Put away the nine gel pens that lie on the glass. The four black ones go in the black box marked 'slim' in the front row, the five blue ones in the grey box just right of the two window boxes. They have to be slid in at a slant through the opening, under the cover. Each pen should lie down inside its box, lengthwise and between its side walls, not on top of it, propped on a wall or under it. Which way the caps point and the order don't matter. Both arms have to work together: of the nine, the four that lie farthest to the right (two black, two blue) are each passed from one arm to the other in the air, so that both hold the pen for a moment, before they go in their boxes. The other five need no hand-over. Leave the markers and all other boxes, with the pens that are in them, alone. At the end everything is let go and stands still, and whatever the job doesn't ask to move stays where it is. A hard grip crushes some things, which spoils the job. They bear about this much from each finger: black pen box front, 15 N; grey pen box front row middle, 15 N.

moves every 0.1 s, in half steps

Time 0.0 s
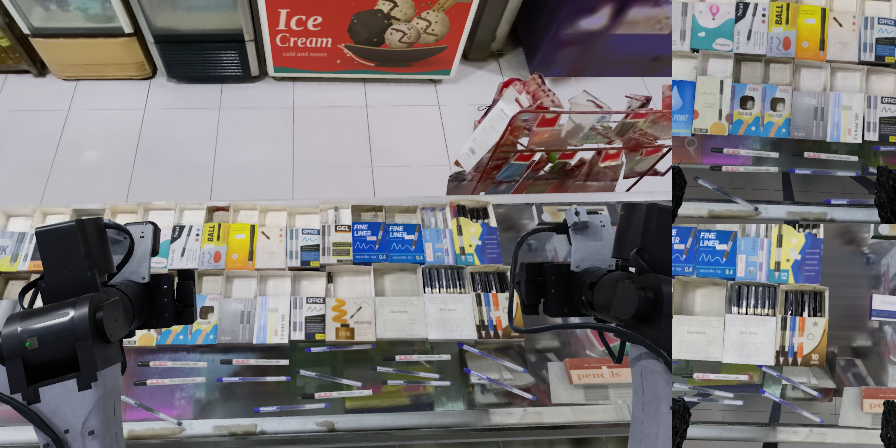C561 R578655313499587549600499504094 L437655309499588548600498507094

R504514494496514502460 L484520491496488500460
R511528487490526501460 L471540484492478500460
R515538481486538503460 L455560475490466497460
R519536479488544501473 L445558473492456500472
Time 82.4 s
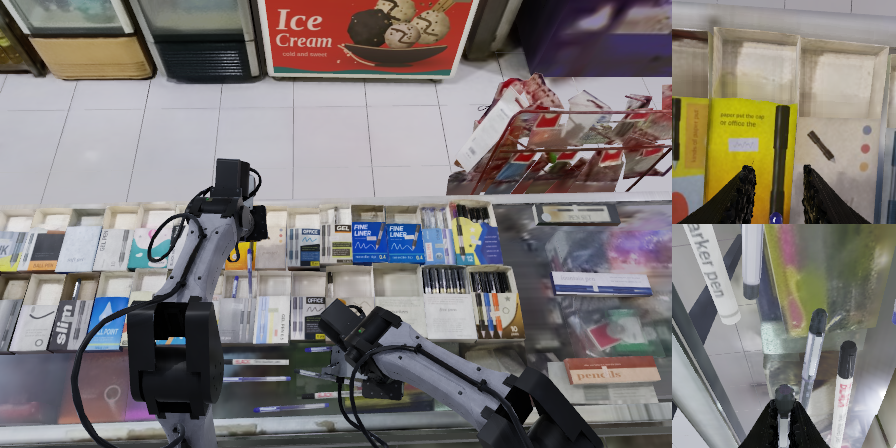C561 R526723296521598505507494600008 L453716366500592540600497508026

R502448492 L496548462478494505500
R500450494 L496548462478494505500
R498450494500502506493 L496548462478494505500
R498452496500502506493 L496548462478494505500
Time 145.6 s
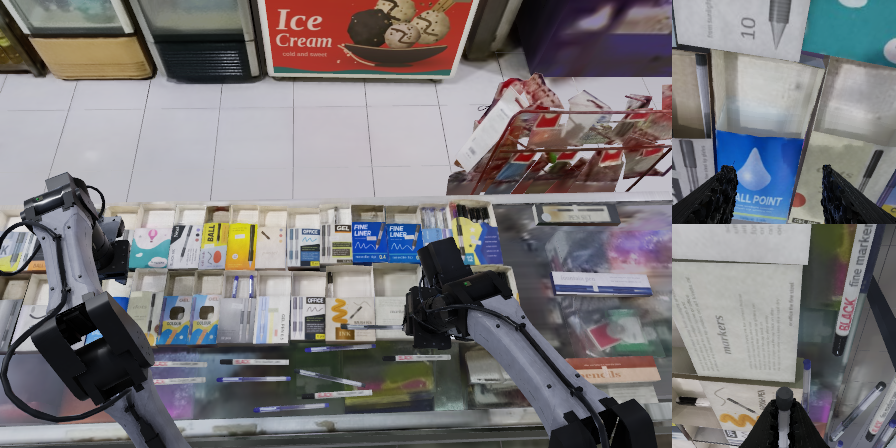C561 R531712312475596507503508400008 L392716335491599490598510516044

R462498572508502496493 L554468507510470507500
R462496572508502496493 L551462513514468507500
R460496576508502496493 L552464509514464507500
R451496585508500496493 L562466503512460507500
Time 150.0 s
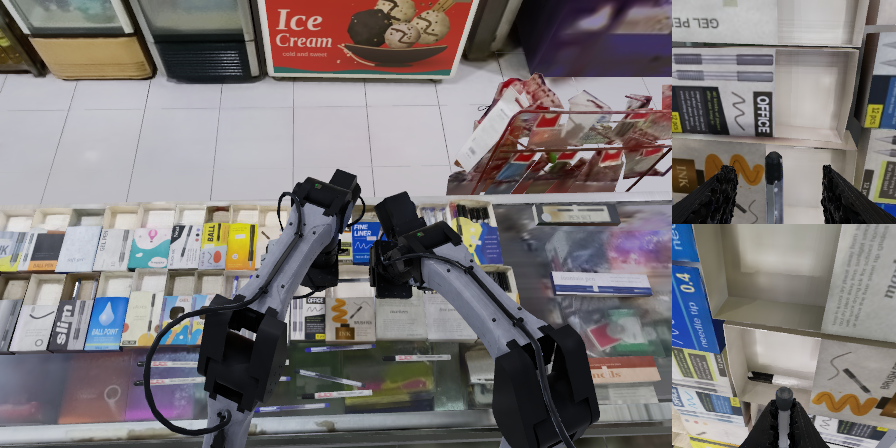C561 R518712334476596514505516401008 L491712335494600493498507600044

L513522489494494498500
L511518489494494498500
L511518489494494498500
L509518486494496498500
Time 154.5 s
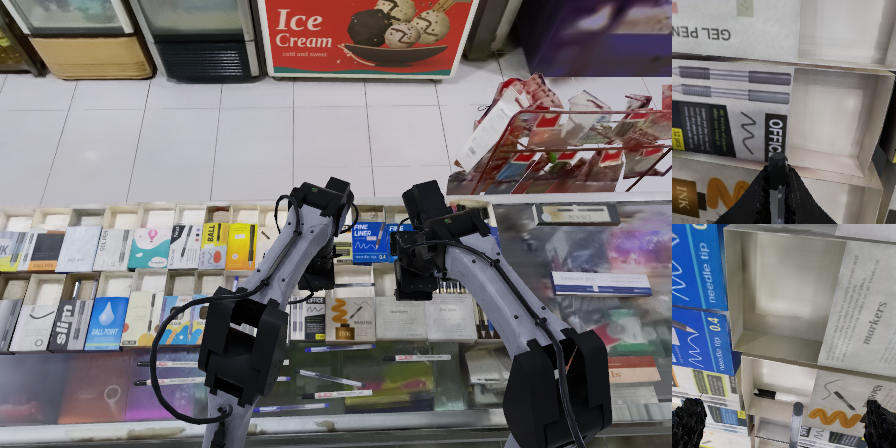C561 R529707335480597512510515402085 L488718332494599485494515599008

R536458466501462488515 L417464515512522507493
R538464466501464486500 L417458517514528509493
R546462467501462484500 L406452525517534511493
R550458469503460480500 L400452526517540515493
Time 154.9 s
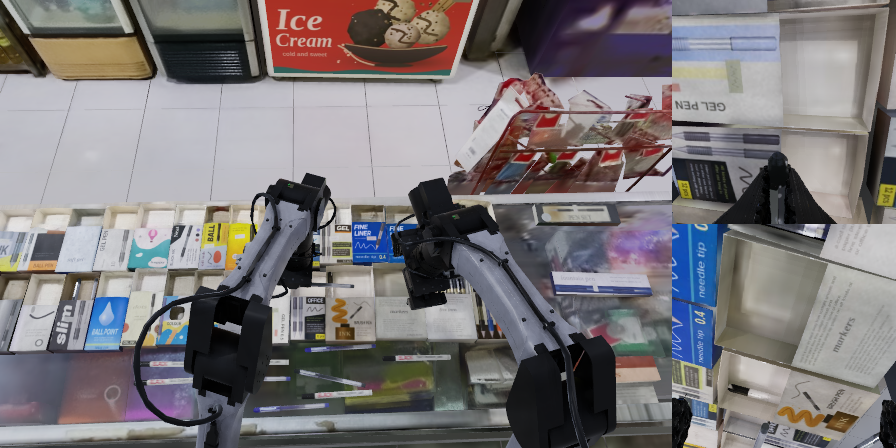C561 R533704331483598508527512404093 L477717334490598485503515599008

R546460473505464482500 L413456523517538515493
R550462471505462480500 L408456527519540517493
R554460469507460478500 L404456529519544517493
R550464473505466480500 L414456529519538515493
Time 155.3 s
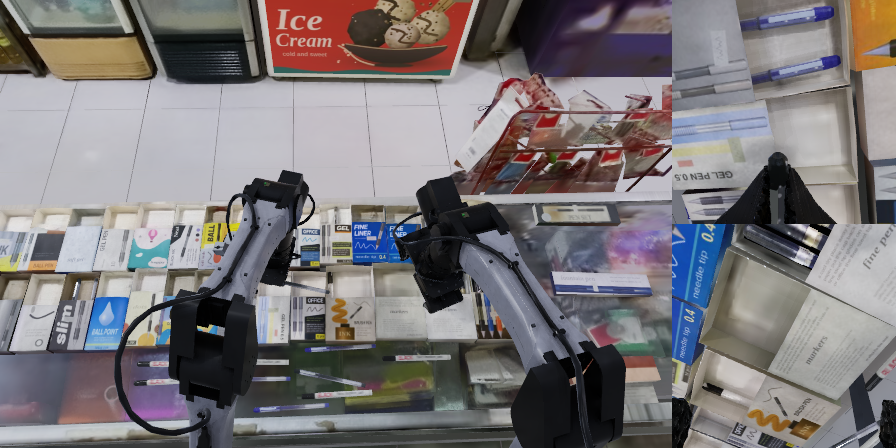C561 R538701329489599507543511410093 L465715336482598489518514597008

R552462473507464480500 L406452533521540517493
R554462471507460480500 L402452533523542519493
R550464473507464482500 L414454529521538517493
R552464469509464480500 L410452533525540517493
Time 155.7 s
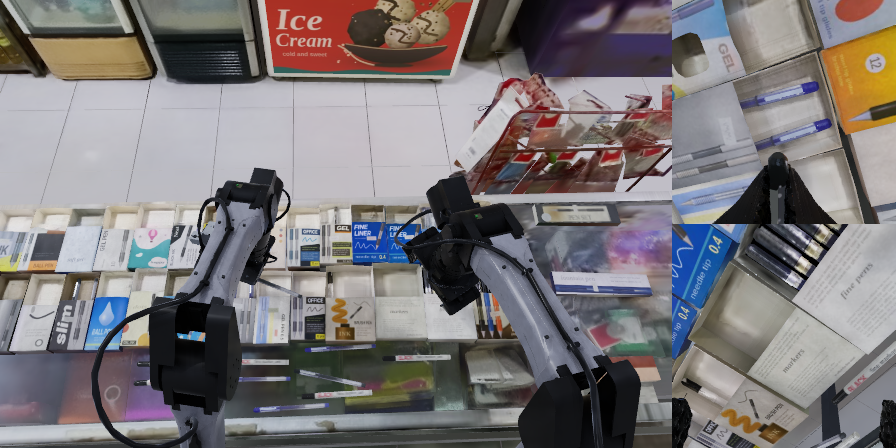C561 R543698328494599510557511419093 L453714338476597495533513594008

R554468467507462478500 L404452539527542520493
R550476467505466480500 L414454533525538517493
R554480463505464478500 L408448539527540520493
R556482459505460478500 L405448543529542520493
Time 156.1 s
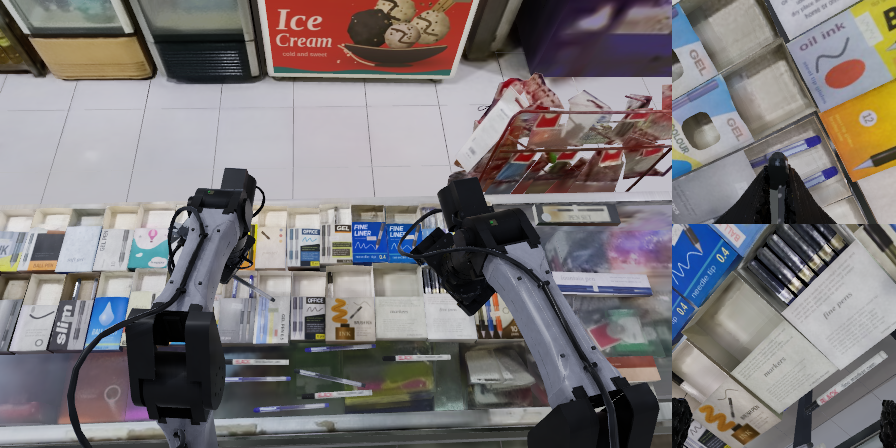C561 R548694326499599515570511430093 L442712340472596503547510588008

R550484463505466480500 L416450537527538520493
R552480465507464480500 L410446541529538520493
R554480465509462478500 L405444545531542522493
R550484467507466480500 L416446541529538520493
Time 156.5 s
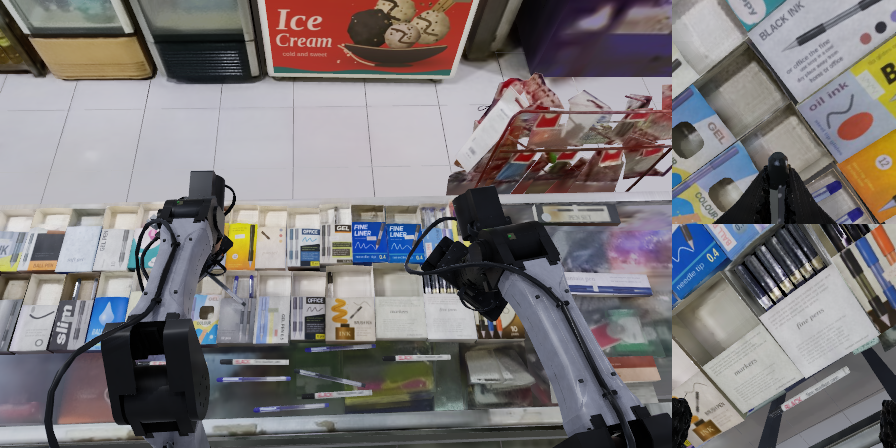C561 R554691322503598519581509442093 L430712342470595512560509580008

R550480471511464481500 L409442543533538520493
R549480475513460481500 L407438547535542520493
R545486477511466483500 L422440542533536518493
R547482479515464483500 L417436547535540516493
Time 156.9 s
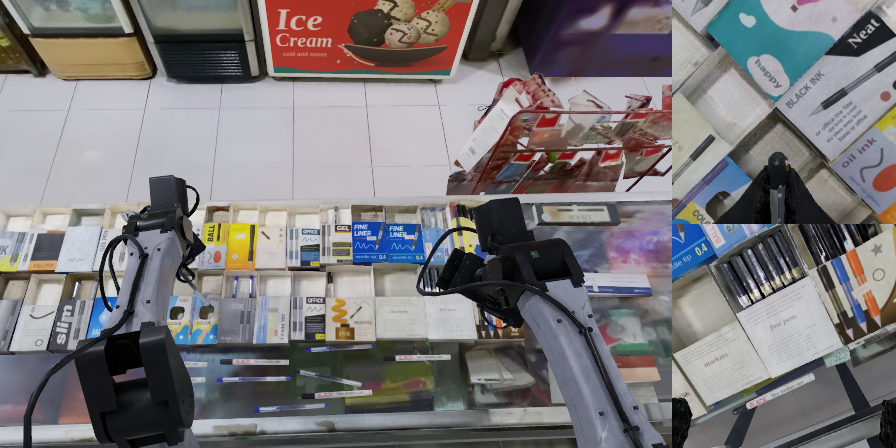C561 R560688319505597524589506455093 L418710344468592522570508571008

R547480481517460483500 L417436551537544516493
R543482484517464485500 L429438546535540514493
R541478486519462485500 L423432546537540516493
R541478488521460485500 L421428552539544516493
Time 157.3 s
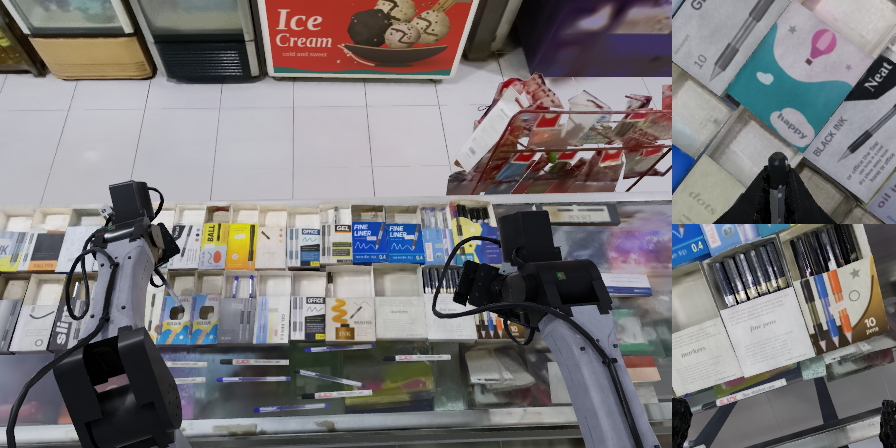C561 R567685316507595531595503470093 L406710347471590531580505560008

R535484490519464487500 L433428548539540516493
R533480490521460491500 L423426548541542516493
R531478490522456493500 L421426550541546516493
R525482491520462495500 L431430548537540516493
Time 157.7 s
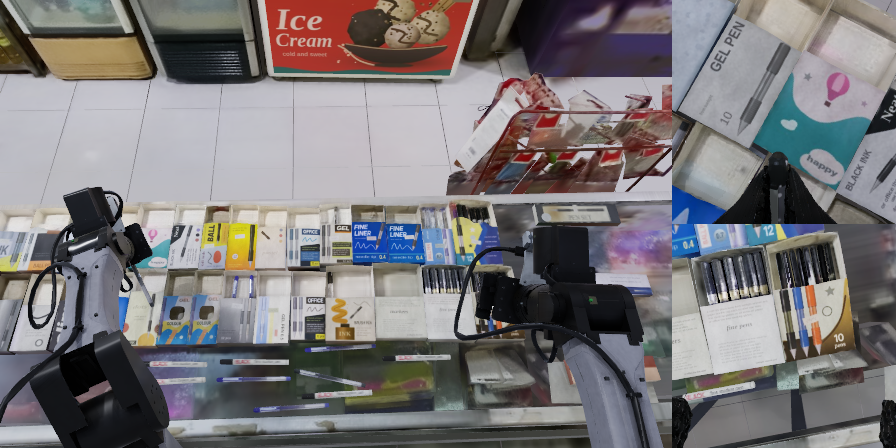C561 R574682313507592538599500483093 L395708349476587543588500547008

R520480493522460495500 L423430552539542516493
R516482495522458497500 L418430562541546516493
R514486497520464497500 L427434560539542516493
R502488500516470499500 L419434554539542516493
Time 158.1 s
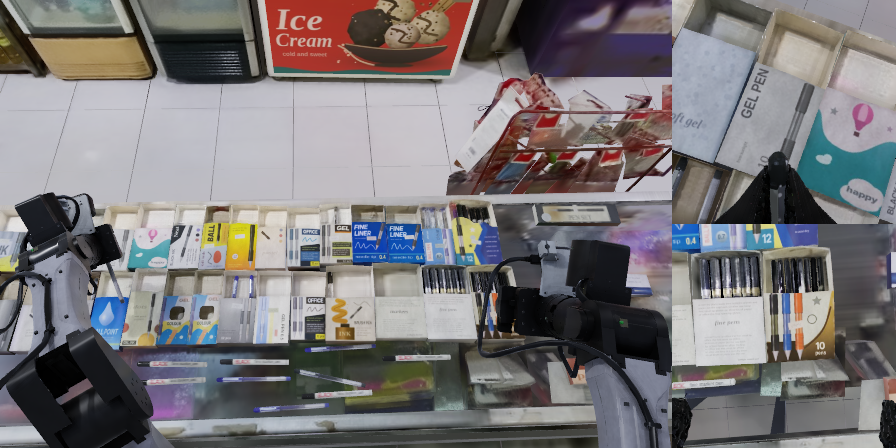C561 R579680312503590544600499496093 L385706351484583553594496534008

R490492505514476499500 L419432556541546516493
R490496507512484501500 L429432552539542516493
R494496506510490501500 L429442556537540516493
R494496506510492501500 L434450566535540514493
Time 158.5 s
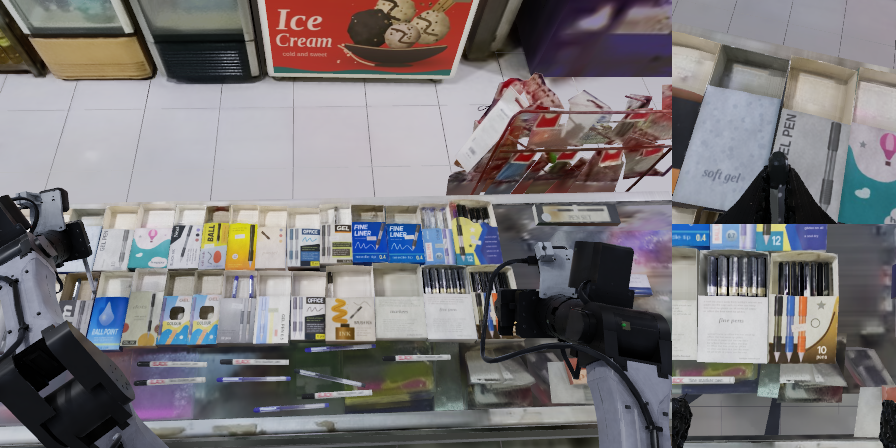C561 R578680312501589545600498501093 L373703357491576564598495520008

R494496506510492503500 L450452563531536514493
R494496506510492503500 L474480543518528509493
R494496506510492503500 L493500526506520506493
R496496506510494501500 L495494522506516506493
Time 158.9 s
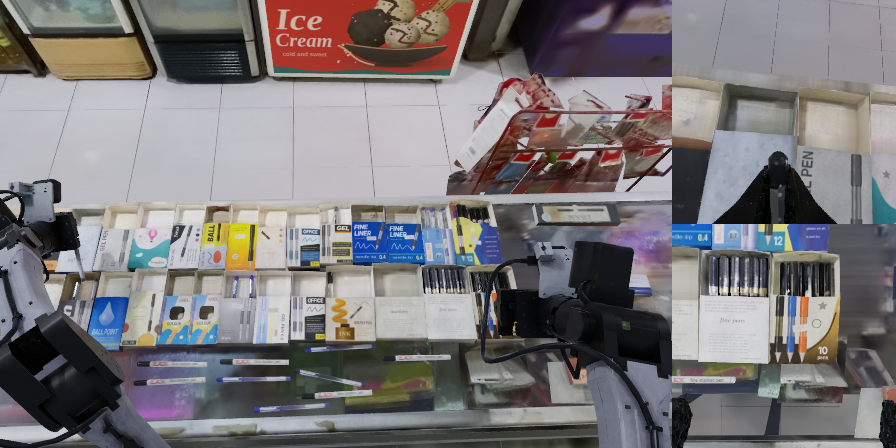C561 R578680312501589545600499502093 L368706363497574567599494510008

R496496506510494501500 L497500512504512506493
R496496506510494501500 L496498504504510506493
R496496506510494501500 L496496506504510508493
R496496506510494501500 L492494506504510508493
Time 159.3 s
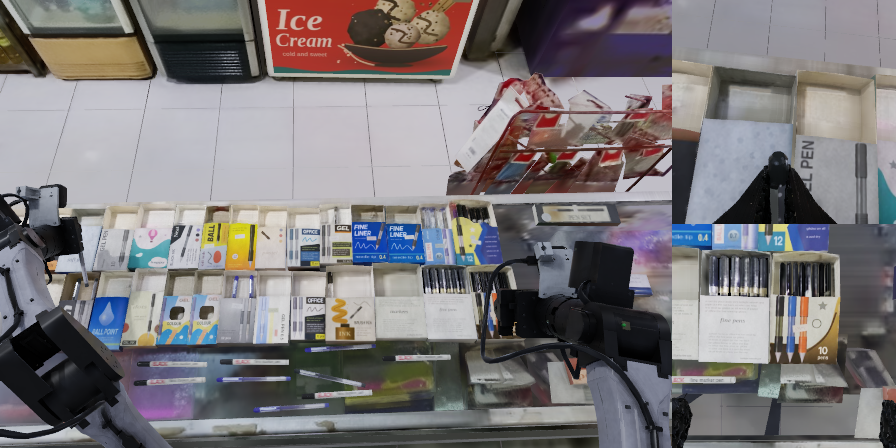C561 R578680312501589545600498502093 L369711362500577563599492509008

R496496506510494501500 L492494508504510508493
R496496504510494503500 L488488507505508510493
R498494504508496502500 L488484507505508510493
R500496504 L486484507505506512493
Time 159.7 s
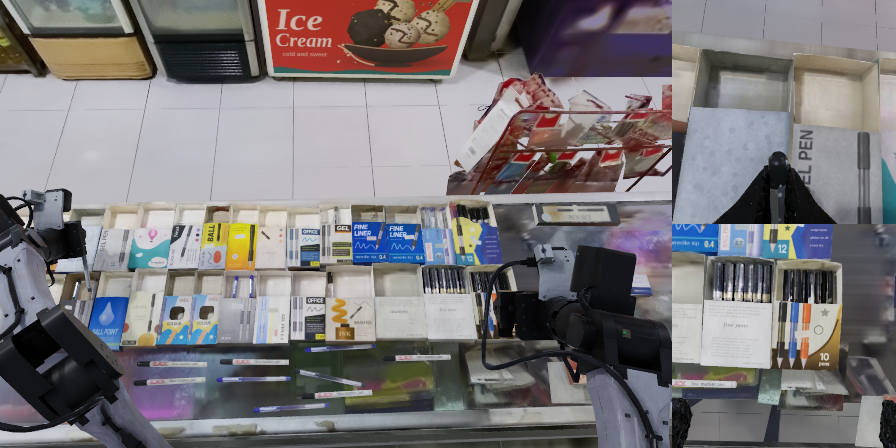C561 R577679312499587548600499504093 L370714362502579561599491508008

L486488507505506510493
L484488507505506510493
L484488507505506510493
L486488507505506510493
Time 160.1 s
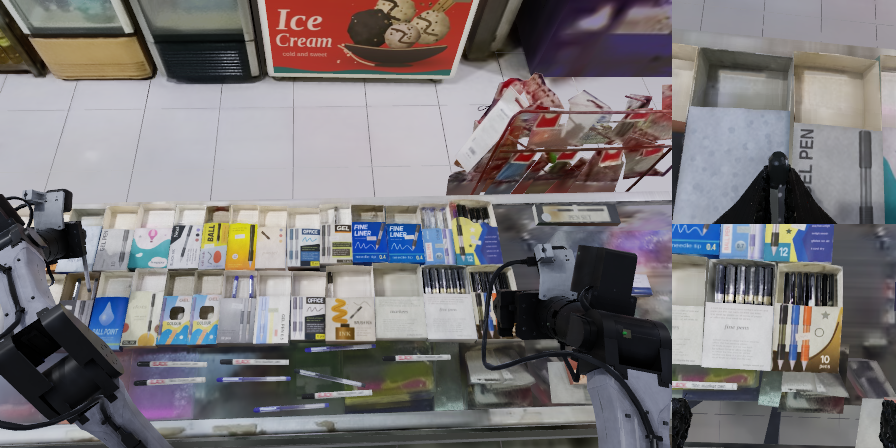C561 R577679313499587549600499504093 L370714362503580560599491507008

L486486507505504510493
L486486507505504510493
L486486507505504510493
L486486507505504510493
L484486507507504510493
L486486507507504510493
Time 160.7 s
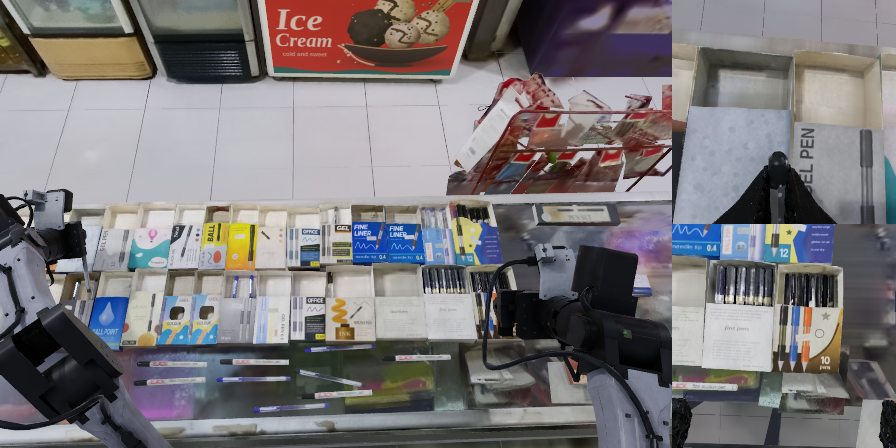C561 R577679313498587549600499504093 L370715362503580560599492506008

L486486507507504510493
L488486507508504508493
L488486507506502508493
L487486509506502508493
L487486509508502508493
L486484507508502508493
L488484507508502508493
L487484509508502508493
L489484509508502508493
L488484507508502508493
L488484507508502508493
L488484507508502508493
L488484507508502508493
L487484509508502508493
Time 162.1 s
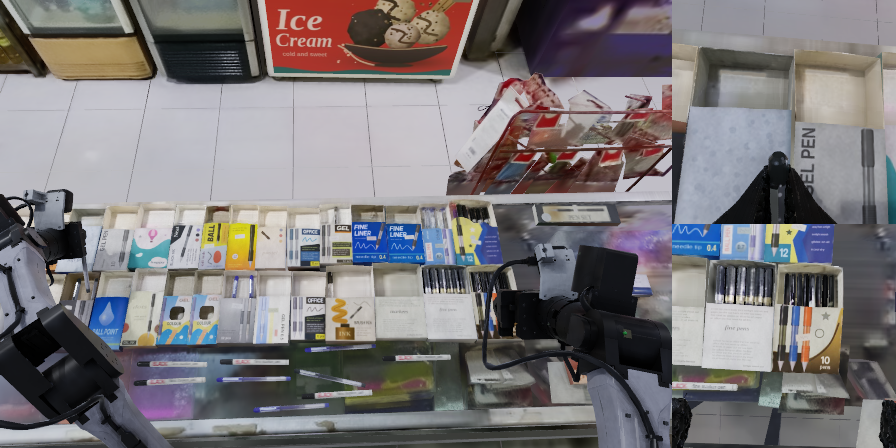C561 R577679313498587549600499504093 L370715362503580560600492506008

L489486509508502508493
L491486510506502508493
L489486509506502506493
L492500496498500506493
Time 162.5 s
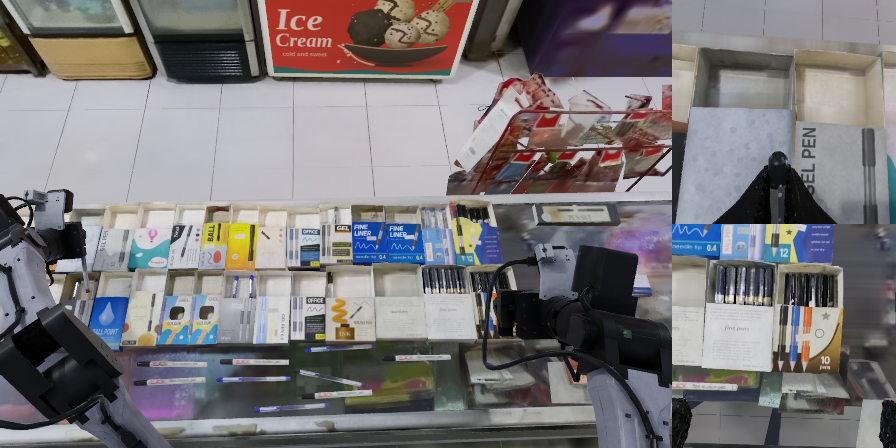C561 R577679313498587549600499504093 L369715362502580560600493505008

L493516484490500505493
L500534462476498503493
L509550438464498500493
L511546445468500498493
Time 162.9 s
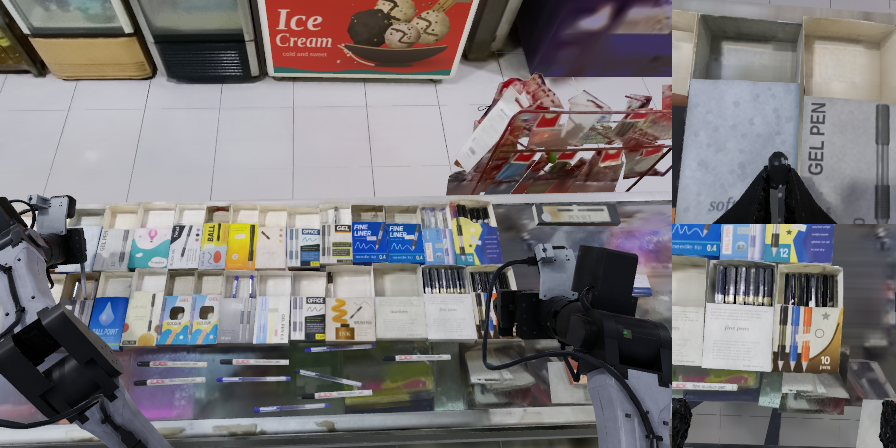C561 R577679313498587549600499504093 L369718357500585552600495507008

L509542442468500498493
L509542440466500498493
L509536444468500498493
L509528450472500500493
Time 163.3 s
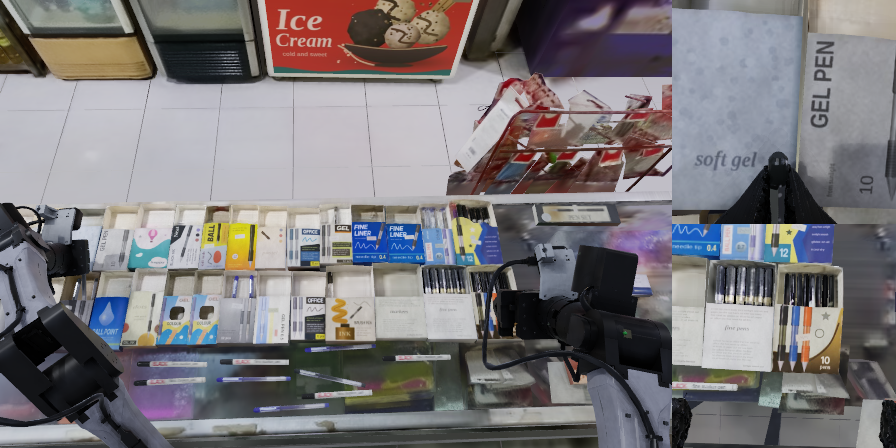C561 R577679313498587549600499504093 L370723351500592540600496508008

L506518466480500501520
L503512476486502499520
L492490494496502504515
L483470509504502508500
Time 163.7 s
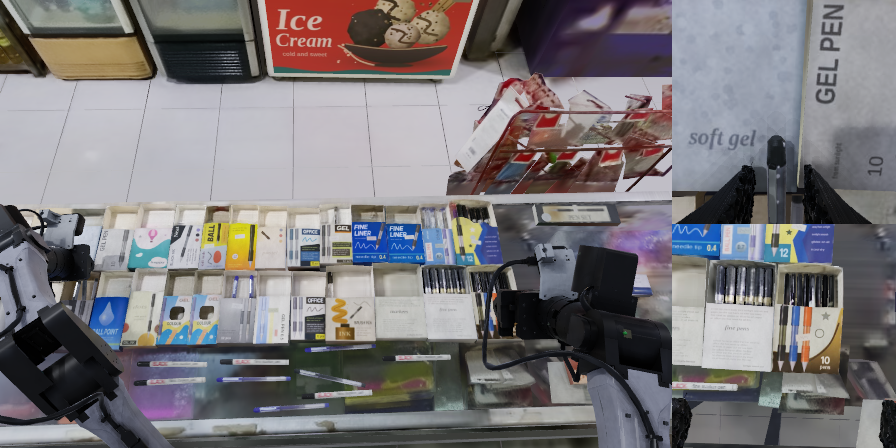C561 R577679313498587549600499504093 L370724348500593536600497508026

L490452533505500510500
L499446552503498510500
L505466548499496510500
L516494535494496506500
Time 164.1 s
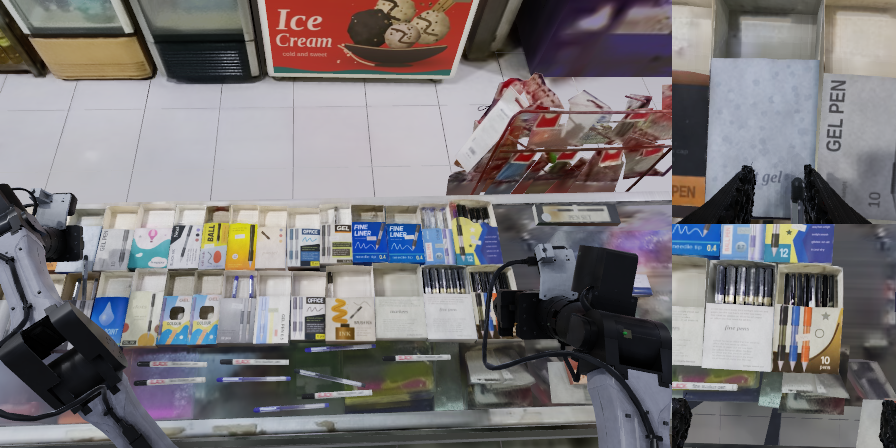C561 R577679313498587549600499504093 L368716357493591540600505507026

L515514517490494503500
L503516510490492501500
L496508508494490504500
L496504504494492502500
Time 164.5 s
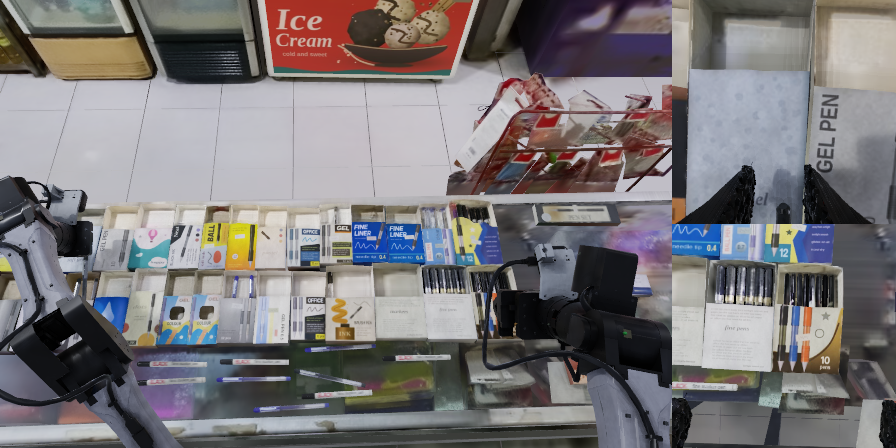C561 R577679313498587549600499504093 L369719359491593536600506508026

L502506498494494502500
L504508498496496500500
L506508496496496500500
L506508496
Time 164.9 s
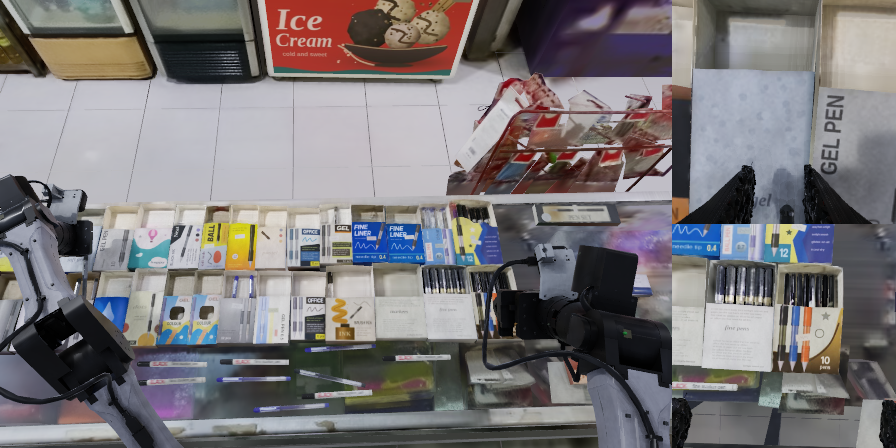C561 R577679313498587549600499504093 L368719359490593535599507508026

L506508496
L506508496
L506508496
L506508496
L508508498
L506508498
L506508498
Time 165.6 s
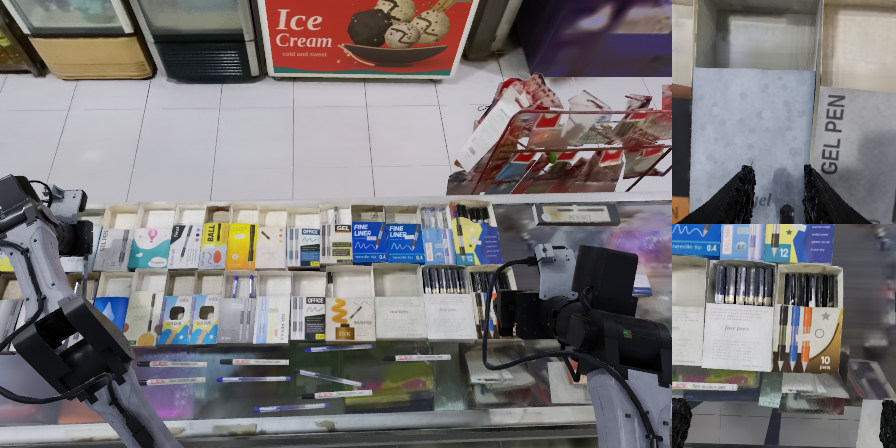C561 R577679313498587549600499504093 L368719359490593535599508508026

L506508498
L506508496
L506508496
L506506498
L504502500
L504502500
L504502500
L504502500
L504502500
L504502500
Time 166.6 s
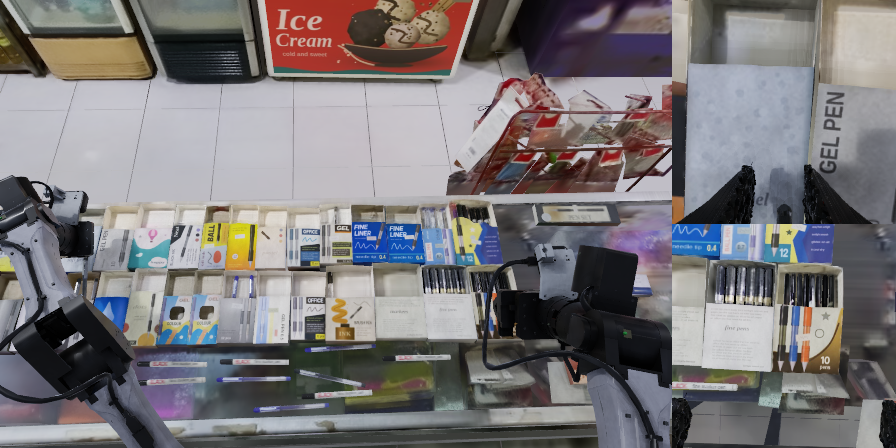C561 R577679313498587549600499504093 L369720358490593534599507509026

L504502500
hold
hold
hold
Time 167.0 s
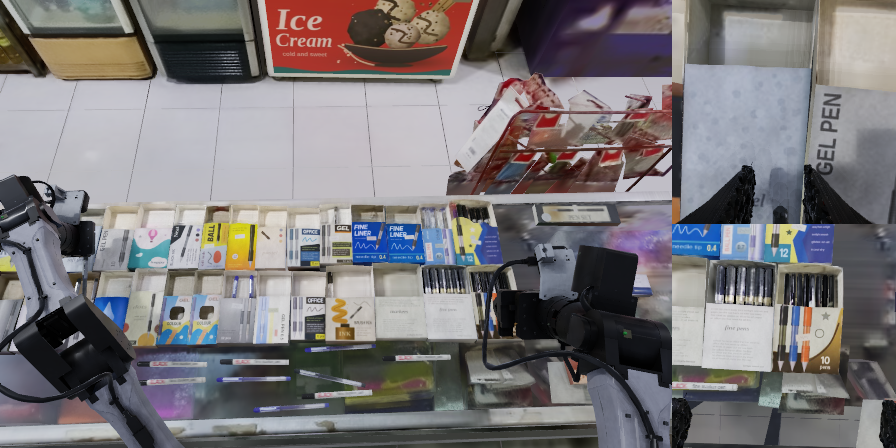C561 R577679313498587549600499504093 L369720359490594534599507509026

hold
hold
hold
hold
hold
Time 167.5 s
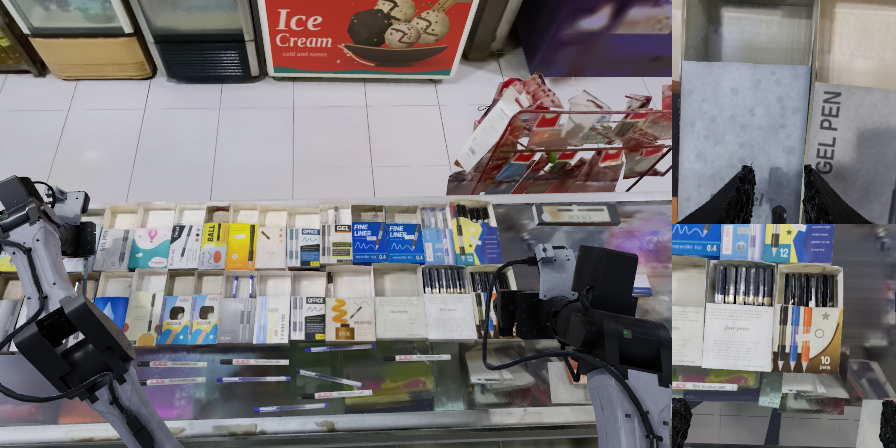C561 R577679313498587549600499504093 L369721358490594533599507510026

L500496500500500500480
L500498500500500500480
L498496500500500500491
hold
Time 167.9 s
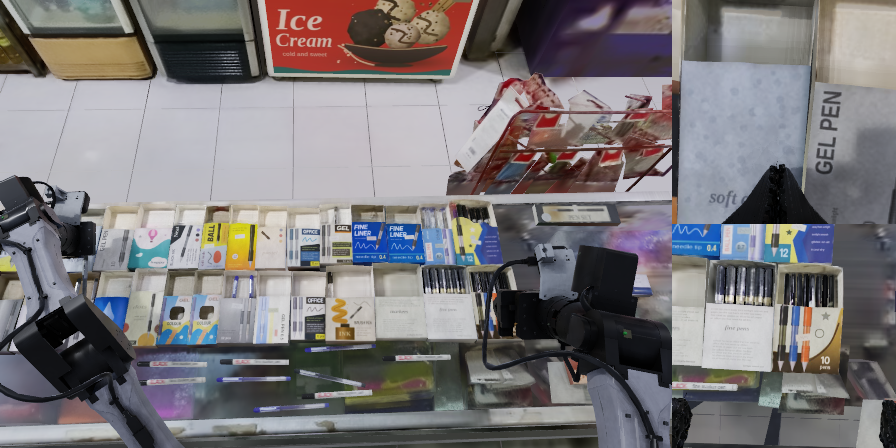C561 R577679313498587549600499504093 L369721358490594533599507510003

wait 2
L501502486492500500500
L502508472486500499500
L502512456476500501500
L503514446470500502500
L503512438468500504500
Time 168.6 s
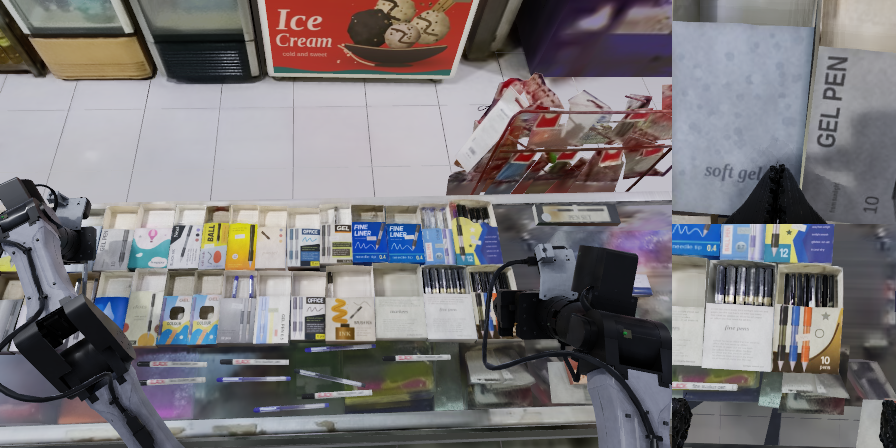C561 R577679313498587549600499504093 L370722353490596525599508511003

L504512434466502504500
L506510432464504502500
L508508432464504502500
L507506442470504500500
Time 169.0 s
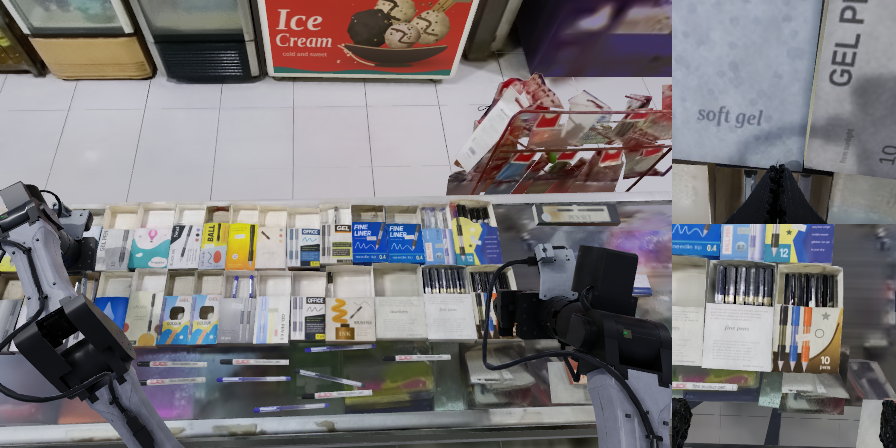C561 R577679313498587549600499504093 L370724345488599510599511511003

L503498454476506503500
L498490460478506505500
L494478464480506507500
L490468465481506509500
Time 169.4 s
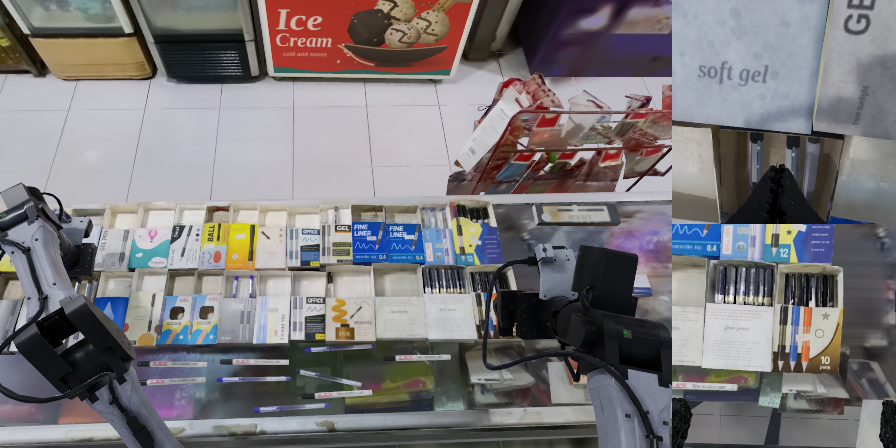C561 R577679313498587549600499504093 L370722341486599502599514510003

L493474474486506507500
L499486478488506503500
L501490484490506499500
L501490488494506500500
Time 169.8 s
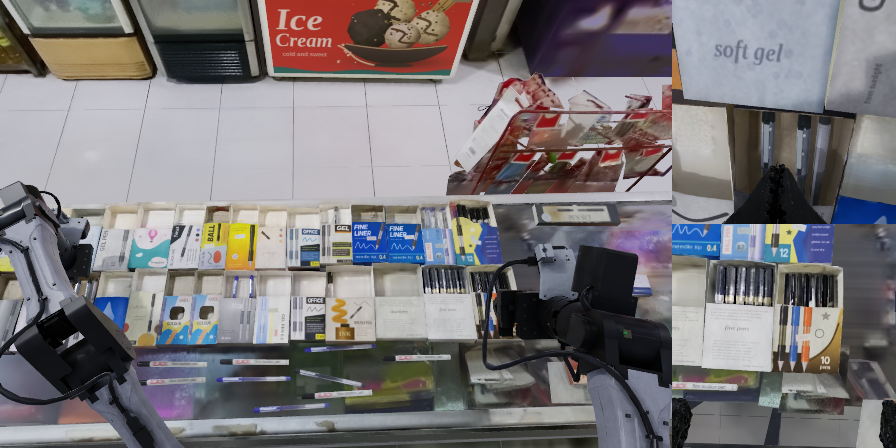C561 R577679313498587549600499504093 L369721339484599499598516509003

L501492490494506500500
L503498488494506500500
L503498488494506500500
L503498488494504500500
L503498488494504500500
L503498488494504500500
L503498490494504498500
L505498490494504498500
L505498490494504498500
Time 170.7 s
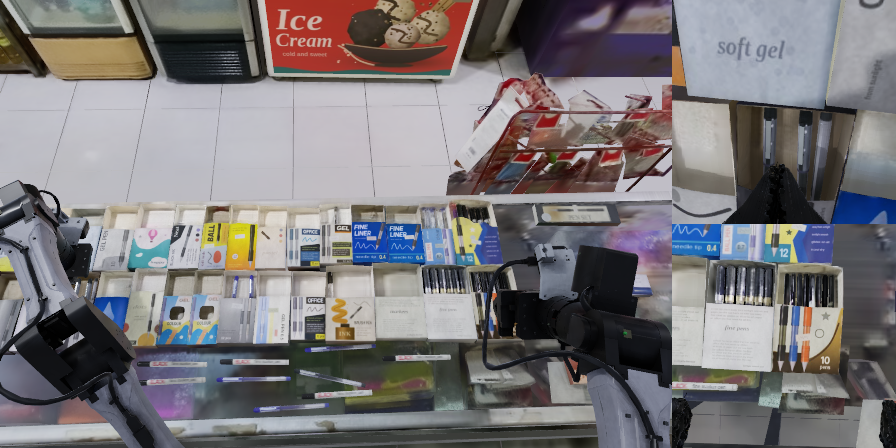C561 R577679313498587549600499504093 L369720339484599498598517509003

L502498494496504500500
L500498494496504500500
L500498494496504500500
L500498494
L502498494496504500500
L502498494496504500500
L500498494
L502498494
L502498496
L502498496
L502498496
L502498496
L525482485496506500500
L549468477496506500500
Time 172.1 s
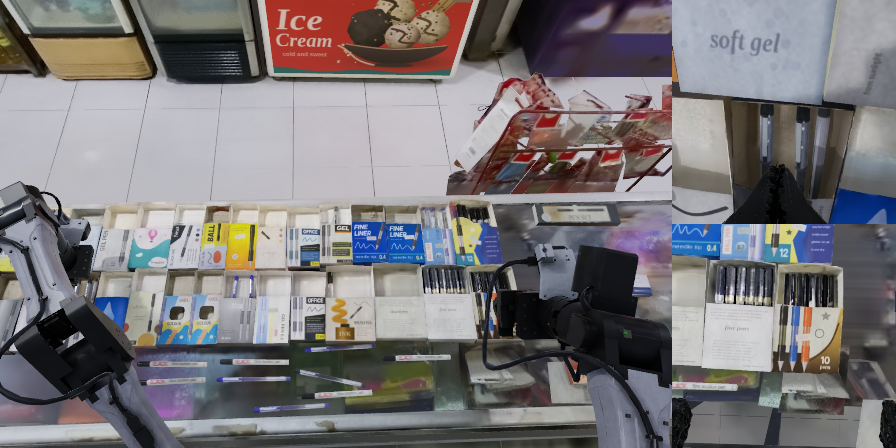C561 R577679313498587549600499504093 L371722336486599494599515508003

L572456468498512500525
L571428482510516507525
L565416492519520511513
L538430502519514511500
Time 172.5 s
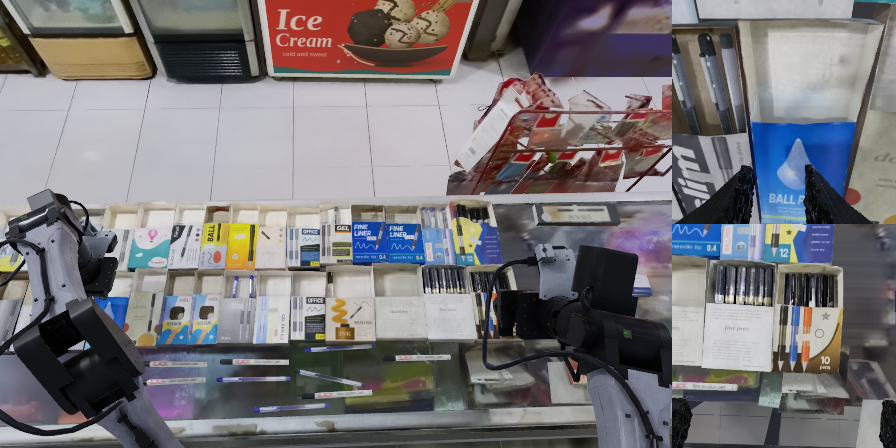C561 R577679313498587549600499504093 L385717330488599492599512500027

L542454498518524507500
L552472493514532505500
L555480489512532503500
L558468497516538503500
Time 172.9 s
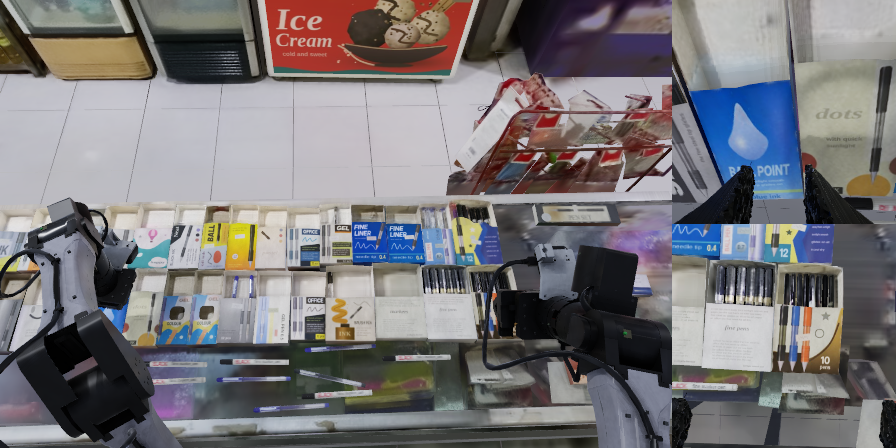C561 R577679313498587549600499504093 L394717325487599493599512488027

L560466499520542503500
L550470501518536501500
L560472499518540499500
L566476500518542499500
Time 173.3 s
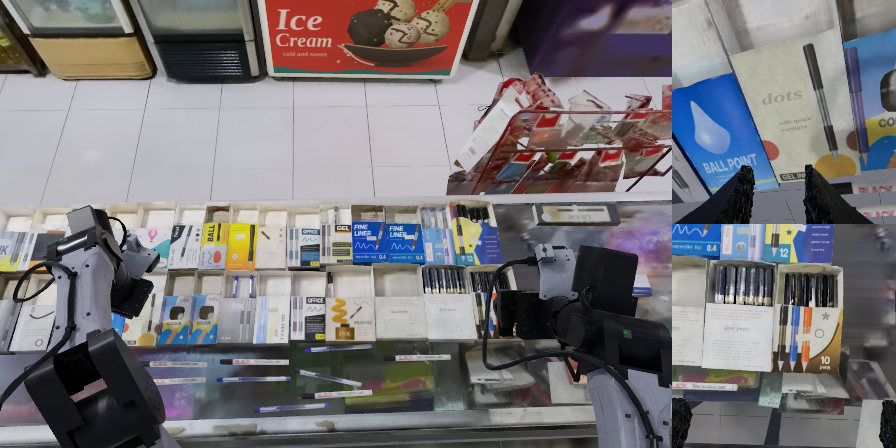C561 R577679313498587549600499504093 L403715322486599498595513471027

L560480497516538497500
L566476498516540497500
L570478498518542495500
L562480497514536495500
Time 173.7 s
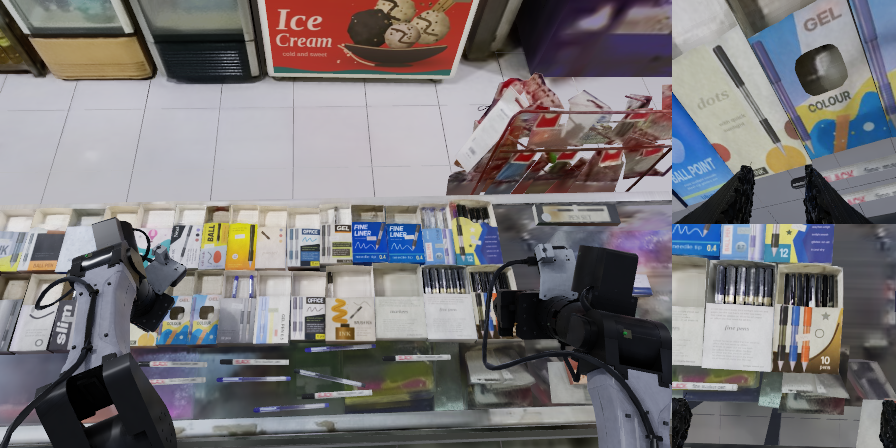C561 R577679313498587549600499504093 L414715318487599501588512455027

L568480496514540495500
L573482492514542493500
L567486490512536493500
L571482490514540493500
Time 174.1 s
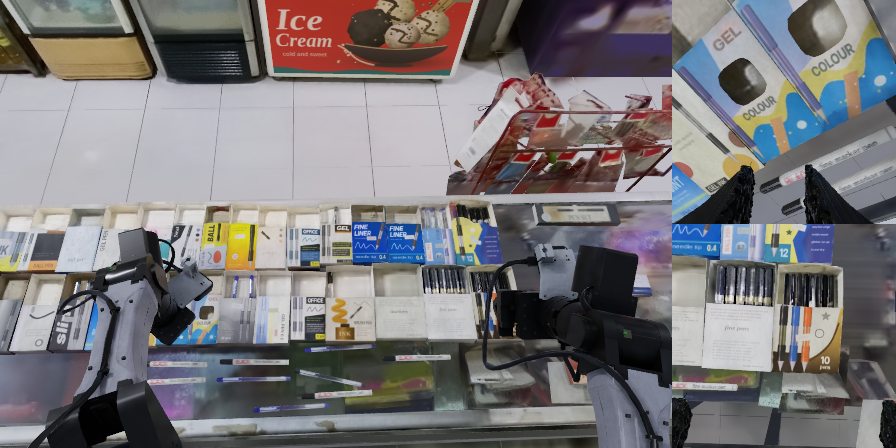C561 R577679313498587549600499504093 L424715315489599504579511440027

L577484488512542493500
L567486488512536493500
L573484488513538491500
L575486484511540491500
